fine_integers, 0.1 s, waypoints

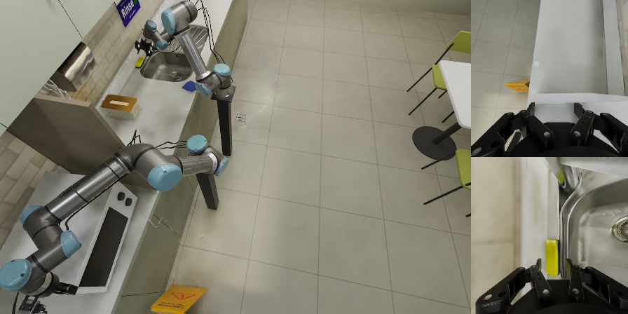R 714 -497 82, 53 1 -85, -85 -1 -53, 58. L 294 1086 283, 14 18 -97, 98 9 16, 88. Camera -353 928 1293, 10 -47 -87, -98 -21 0
71435,-49721,8193,-19177,18893,-5405,5825,29405,108608,28278,-20784,-23058,-3546,8760

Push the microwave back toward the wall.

71427,-49730,8226,-19218,18959,-5422,5819,29079,108619,28087,-20807,-23094,-3576,8759
